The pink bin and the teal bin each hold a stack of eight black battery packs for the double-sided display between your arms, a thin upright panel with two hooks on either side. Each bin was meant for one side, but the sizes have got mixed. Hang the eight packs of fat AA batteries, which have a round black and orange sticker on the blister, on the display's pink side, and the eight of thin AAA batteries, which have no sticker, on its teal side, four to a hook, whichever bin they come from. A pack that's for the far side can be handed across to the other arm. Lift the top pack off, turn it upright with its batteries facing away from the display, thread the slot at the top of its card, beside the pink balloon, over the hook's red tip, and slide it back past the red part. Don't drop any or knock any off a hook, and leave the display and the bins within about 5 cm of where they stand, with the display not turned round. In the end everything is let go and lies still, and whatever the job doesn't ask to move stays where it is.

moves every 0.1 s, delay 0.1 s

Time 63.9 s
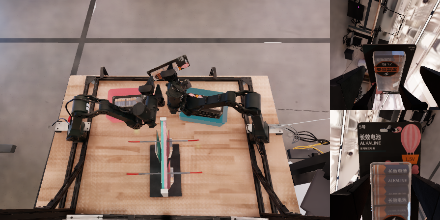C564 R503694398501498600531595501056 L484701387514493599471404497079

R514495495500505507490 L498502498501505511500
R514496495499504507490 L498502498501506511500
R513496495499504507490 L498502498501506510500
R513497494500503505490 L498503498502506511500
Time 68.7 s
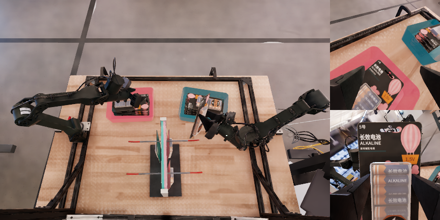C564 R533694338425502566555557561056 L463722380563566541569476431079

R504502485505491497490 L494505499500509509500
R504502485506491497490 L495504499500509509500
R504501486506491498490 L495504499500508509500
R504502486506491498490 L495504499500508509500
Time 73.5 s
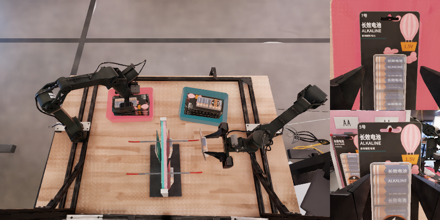C564 R533699306400499500500498600056 L450738377522598501506500400079

R494501500 L501505500
R494502500 L500502500499500501460
R495502500 L500501500500500501460
R495502501 L500501500500500501460
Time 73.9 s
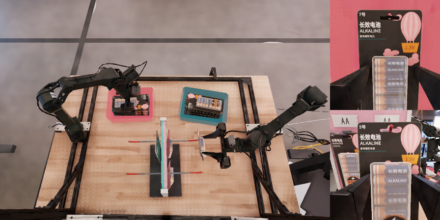C564 R530700306400499500500498600056 L451740377521598501505500400058

R495502500 L500500501500500500460
R494501500 L500501500500500500460
R493502500 L500501500500500500460
R490501499500500501490
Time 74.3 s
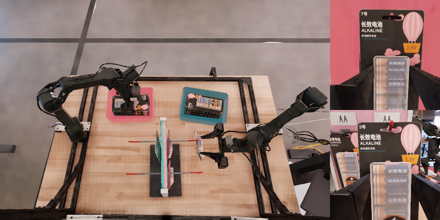C564 R528701306400499500500498600056 L451740377521598501505500400050

R487501499500500503490
R486500500500500504490 L500497500
R486501500500500504490 L500495500
R486501500500500504490 L501490500
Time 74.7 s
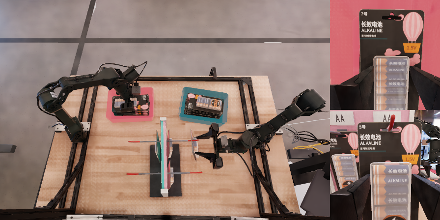C564 R523701306400496501501499600056 L451739377521598501505500400050

R486500500500500504490 L501487500
R486499500500500505490 L501486500
R487500500500500504490 L501487501
R492500500 L501491500
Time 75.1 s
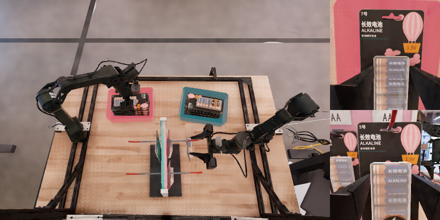C564 R517702306401490500501499600056 L451735377521598501505500400050

R492500500500500502490 L500494500
R491500500500500503490 L501495500
R491500500500500503490 L501495500
R492500500500500502490 L501496500
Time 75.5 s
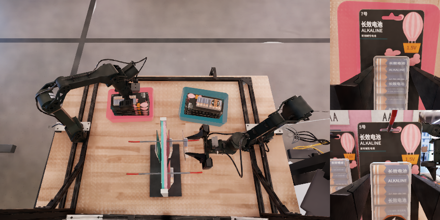C564 R514702306401487500501499600056 L451733377521598501505500400050

R492500500500500502490 L500498501
R493500500500500503490
R494499500
R495500501
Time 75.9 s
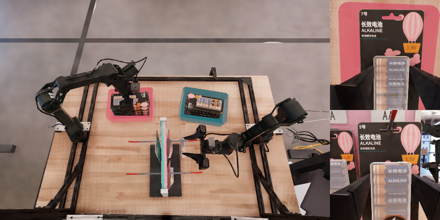C564 R511702306401484500501499600056 L451733377521598501505500400050

R495500501500500501490
R495500500500500502490
R495500500
R495500500500501502490
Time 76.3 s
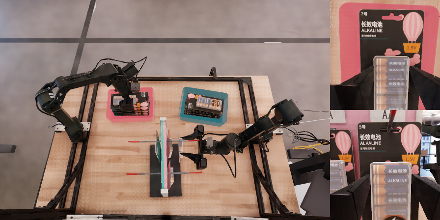C564 R508702306402482500500499600056 L451732377521598501505500400050

R496500500
R496500500
R496500500
R495500501500500501490
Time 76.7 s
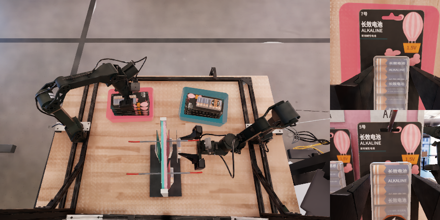C564 R507702306402480501501499600056 L451732377521598501506500400050

R495500501
R495500500500500502490
R496500500
R498500501
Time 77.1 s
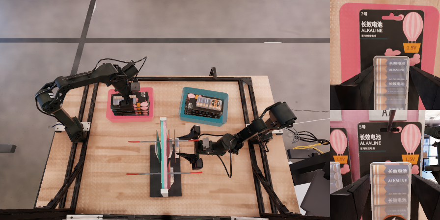C564 R505702306402479501501500600056 L451732377521598501506500400050

hold
hold
hold
R500500500500500500525 L500496495502500498490
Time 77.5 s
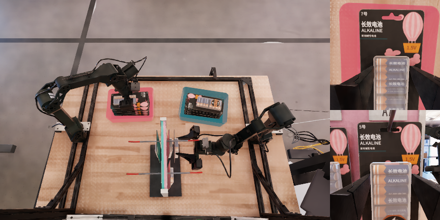C564 R504702306402478501501500600056 L451732377521598501506500400050

R500500500500500500525 L500494490504500497490
R500500500500500500522 L500492487505500496490
R503501500500500500505 L500493488505500496490
R505500500 L500494488504501496490
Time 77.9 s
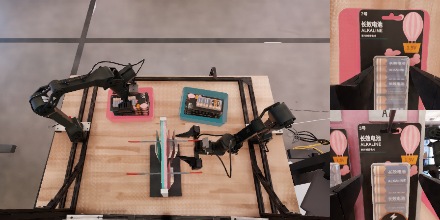C564 R504702306402478501501500600079 L451730373525597506505505400050

R509501501 L500494487504501496490
R512502500501500499500 L500495486504501495490
R513502500 L500496486504501496490
R511502502500500497500 L500496487504501496490
